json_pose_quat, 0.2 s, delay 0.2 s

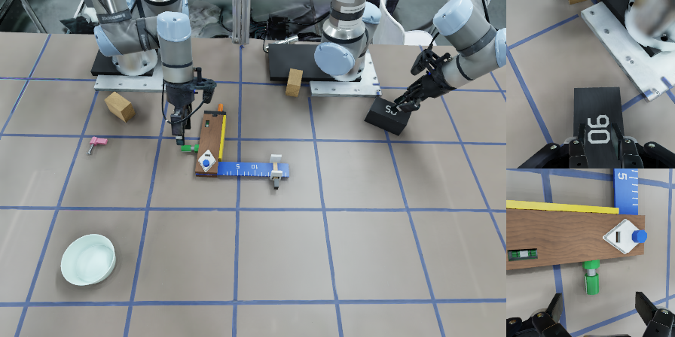R 349 -161 59, 38 -2 -92, 92 -5 38, 87. L 234 489 86, -21 -36 -91, -86 51 0, 34. Camera 891 -2 803, -51 5 -86, 1 100 5
{"right": {"position": [0.349, -0.161, 0.059], "rotation": [0.142, 0.713, 0.674, 0.135], "gripper": 0.087}, "left": {"position": [0.234, 0.489, 0.086], "rotation": [0.187, 0.482, -0.849, 0.108], "gripper": 0.034}}

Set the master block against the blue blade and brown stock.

{"left": {"position": [0.233, 0.489, 0.086], "gripper": 0.038}}
